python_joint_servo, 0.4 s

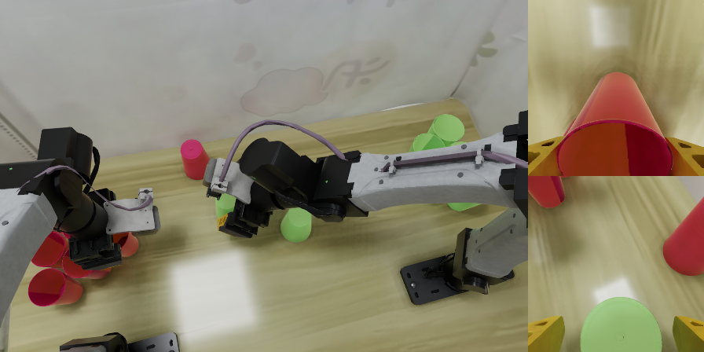R joints 58 98 51 2 -5 -6, 222 68 75, 30 65 -70, 91 -42 0, 69. L joints -9 78 52 -64 0 81, 208 278 80, 0 0 -100, -100 0 0, 59. Camera -5 61 713, 37 -10 -92, -25 -97 0
right.servo_j([1.004, 1.704, 0.896, 0.027, -0.094, -0.103])
right.gripper.move(0.069)
left.servo_j([-0.155, 1.363, 0.900, -1.118, 0.004, 1.418])
left.gripper.move(0.059)

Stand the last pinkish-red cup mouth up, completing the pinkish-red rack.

right.servo_j([1.004, 1.705, 0.889, 0.035, -0.091, -0.093])
right.gripper.move(0.070)
left.servo_j([-0.155, 1.359, 0.899, -1.110, 0.014, 1.420])
left.gripper.move(0.048)
